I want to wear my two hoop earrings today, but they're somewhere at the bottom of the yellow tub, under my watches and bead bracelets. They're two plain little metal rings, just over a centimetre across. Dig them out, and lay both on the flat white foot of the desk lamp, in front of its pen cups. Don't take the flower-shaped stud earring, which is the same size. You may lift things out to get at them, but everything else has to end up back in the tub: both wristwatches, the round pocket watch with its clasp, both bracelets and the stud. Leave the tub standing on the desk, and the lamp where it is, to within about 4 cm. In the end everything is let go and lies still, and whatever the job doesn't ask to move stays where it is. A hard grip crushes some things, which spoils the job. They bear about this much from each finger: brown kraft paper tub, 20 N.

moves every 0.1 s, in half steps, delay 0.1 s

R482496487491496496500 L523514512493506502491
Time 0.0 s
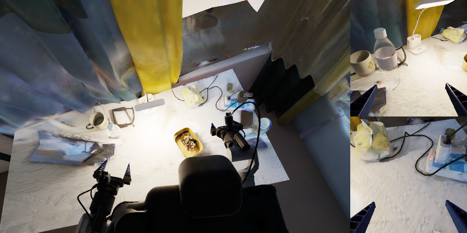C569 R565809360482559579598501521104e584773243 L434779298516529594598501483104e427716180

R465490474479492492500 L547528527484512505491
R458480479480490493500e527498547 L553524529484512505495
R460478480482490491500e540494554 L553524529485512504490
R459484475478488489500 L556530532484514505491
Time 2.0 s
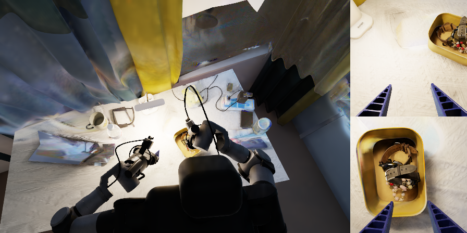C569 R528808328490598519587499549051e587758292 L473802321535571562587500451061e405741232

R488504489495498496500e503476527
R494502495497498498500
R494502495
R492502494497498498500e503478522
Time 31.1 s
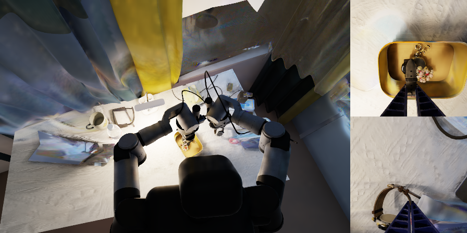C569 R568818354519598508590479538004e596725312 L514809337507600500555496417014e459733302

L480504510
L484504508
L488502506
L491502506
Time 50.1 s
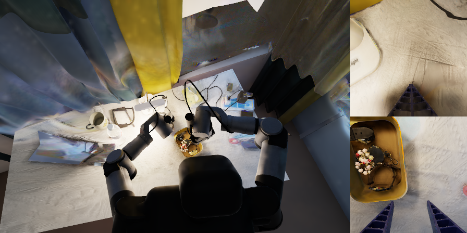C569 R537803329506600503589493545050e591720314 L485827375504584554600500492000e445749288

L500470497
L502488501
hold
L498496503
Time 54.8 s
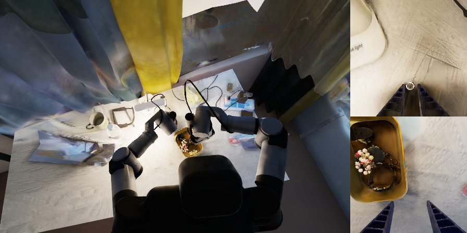C569 R537803329506600503589493545050e591720314 L485829374496588548600500510022e452749291

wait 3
L500502500
L500504500
L500502500501500498478
L501502498501500498478
L502502497500500500490
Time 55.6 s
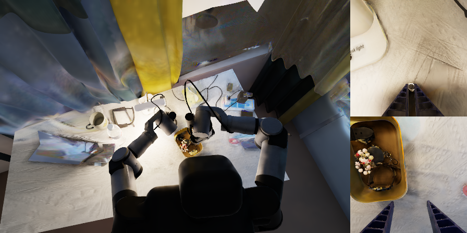C569 R537803329506600503589493545050e591720314 L485829374496587548600500510011e451749291

L501502498500500500490
L501502498500500500490
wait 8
L498486499508504503490
L496468499515508506490
L483464512524514508490
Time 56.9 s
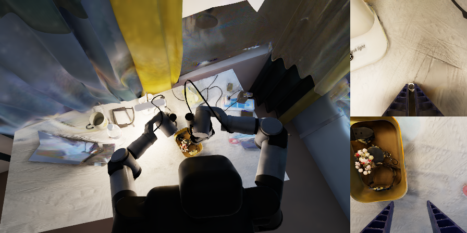C569 R537803329506600503589493545050e591720314 L484827374495586551600501508011e449750289

L475468521530518510490
L462482524532518511490
L463488530532518511490
L459494529530518510490
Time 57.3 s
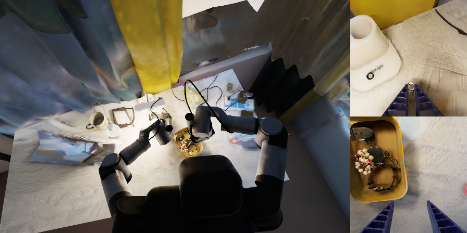C569 R537803329506600503589493545050e591720314 L478822379496572569600508497011e440751284

L459494529530516510490
L471498516517508508490
L477504511
L479500519
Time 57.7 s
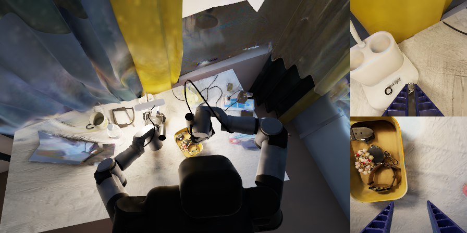C569 R537803329506600503589493545050e591720314 L471822383499560580598515490011e435753279

L474500518
L485504514
L489506512
L497502508500500500514
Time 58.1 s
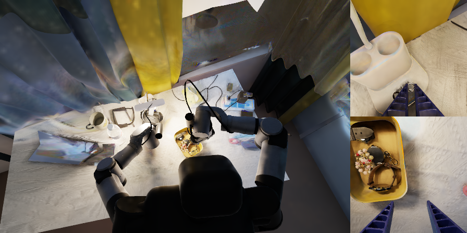C569 R537803329506600503589493545050e591720314 L467824385499560580598515490011e435752280

L501496506501502498512
L505494504501502498508
hold
hold
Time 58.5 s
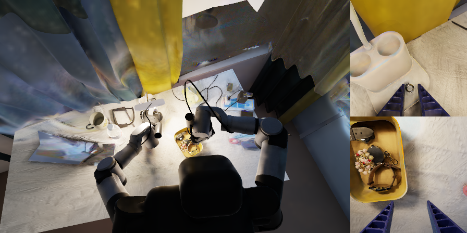C569 R537803329506600503589493545050e591720314 L467824386499560580598514490022e435752280

L499496502
L499484492
L500472483
L502480487
L504494495
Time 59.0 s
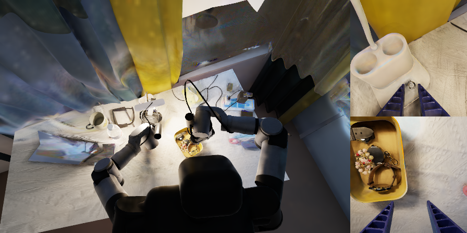C569 R537803329506600503589493545050e591720314 L467821384499560580598515490022e433752279

Le504508495
hold
hold
hold
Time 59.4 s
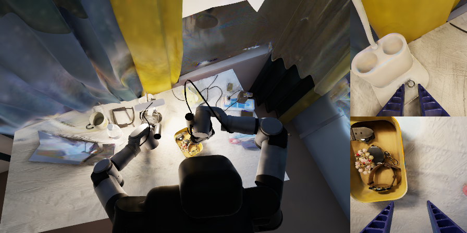C569 R537803329506600503589493545050e591720314 L467821384499560580598515490022e432752278

hold
hold
L500494483500500500510
L501492466500500500510
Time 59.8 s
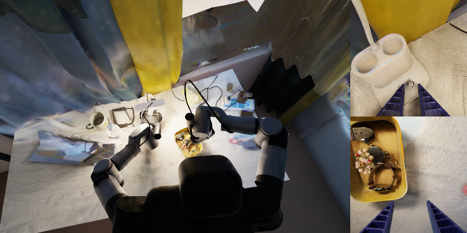C569 R537803329506600503589493545050e591720314 L467820383499560580598515490024e432752278

L499496472500500500506
L501496476500500500519
L498494476500500500518
L498496476500500500510
